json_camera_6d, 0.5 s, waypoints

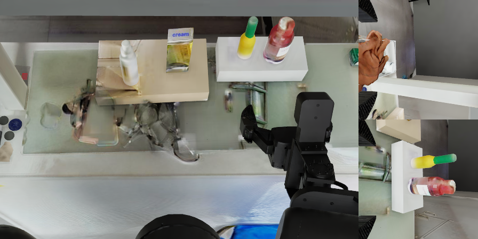R 189 -24 862, -4 -54 84, 100 -1 4, 105. L -461 45 722, 12 -77 63, 99 13 -3, 105. Camera 857, 3 -40 -92
{"right": {"position": [0.189, -0.024, 0.862], "rotation": [0.012, -0.844, -0.537, 0.999, -0.009, 0.037], "gripper": 0.105}, "left": {"position": [-0.461, 0.045, 0.722], "rotation": [0.054, -0.631, -0.774, 0.991, 0.127, -0.034], "gripper": 0.105}}

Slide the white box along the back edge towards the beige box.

{"done": true}
